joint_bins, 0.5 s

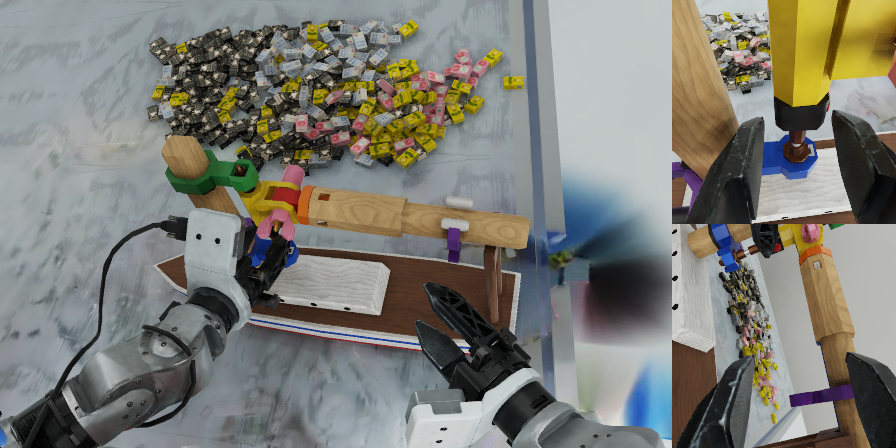R joints -23 -51 63 28 -34 -34 -52, 273 -123 162, 72 70 1, 23 -26 94, 49. L joints -24 27 -44 0 -37 11 33, 362 51 148, 93 -20 -32, -21 -98 -2, 35. Camera 0 -198 717, 53 25 -81, 14 -97 -21

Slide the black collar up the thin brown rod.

128 128 128 128 128 128 128 156 128 128 127 130 130 125 128 85
